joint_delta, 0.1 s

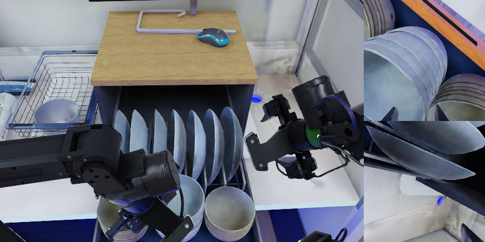R joints 27 46 70 -71 4 -87, 197 -217 231, 59 24 -77, 71 30 64, 87. L joints -86 76 78 -73 -19 59, 79 33 171, 27 -30 -92, -55 73 -40, 35. Camera -255 10 741, 71 -5 -70, -6 -100 1

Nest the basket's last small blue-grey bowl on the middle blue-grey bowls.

R500500500500500500501 L498477539441497492542
